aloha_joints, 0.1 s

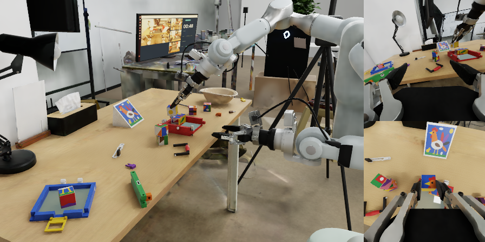R joints 43 70 -88 85 139 -16 44, 678 2 111, 63 14 -76, 26 -97 3, 37. L joints 104 -85 -32 -132 2 0 -1, 413 217 115, 100 -2 -3, -3 -99 -10, 98. Camera 121 1120 484, 40 -86 -33, -91 -42 0
[1.814, -1.486, -0.554, -2.304, 0.027, 0.006, -0.010, 1.00, 0.747, 1.219, -1.530, 1.483, 2.428, -0.286, 0.763, 0.38]

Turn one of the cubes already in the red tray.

[1.814, -1.486, -0.554, -2.304, 0.027, 0.006, -0.010, 1.00, 0.710, 1.261, -1.518, 1.498, 2.467, -0.137, 0.888, 0.27]
